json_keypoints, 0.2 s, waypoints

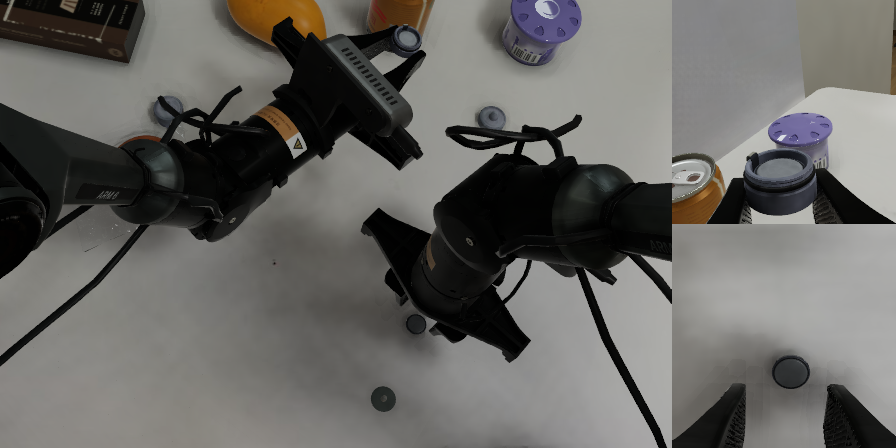R 202 -160 43, 0 0 -100, -69 -73 0, 32. L 409 -127 141, 68 -73 -7, -73 -68 -6, 26. Camera 3 -6 708, 39 -10 -92, -1 -99 10
{"right": {"points": [202.3, -159.9, 163.2, 220.3, -141.0, 43.3, 184.6, -178.7, 43.2]}, "left": {"points": [327.5, -39.6, 149.2, 392.8, -142.3, 139.6, 426.1, -111.4, 142.4]}}

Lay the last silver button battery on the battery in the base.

{"right": {"points": [198.4, -158.8, 157.7, 216.0, -139.9, 37.5, 180.0, -178.4, 37.8]}, "left": {"points": [327.5, -39.6, 149.2, 400.7, -135.0, 140.3, 418.2, -118.7, 141.8]}}
